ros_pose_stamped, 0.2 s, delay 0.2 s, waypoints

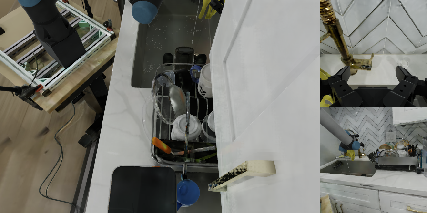R 596 451 423, 64 50 -59, 62 -79 0, 85. Camera 866 -243 951, -30 34 -89, 75 66 -1
pose: {position: {x: 0.5956, y: 0.4511, z: 0.4231}, orientation: {x: -0.843, y: -0.291, z: -0.428, w: 0.147}}
gripper: {position: 0.0846}

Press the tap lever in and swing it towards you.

pose: {position: {x: 0.6039, y: 0.4640, z: 0.4205}, orientation: {x: -0.840, y: -0.290, z: -0.433, w: 0.149}}
gripper: {position: 0.0850}
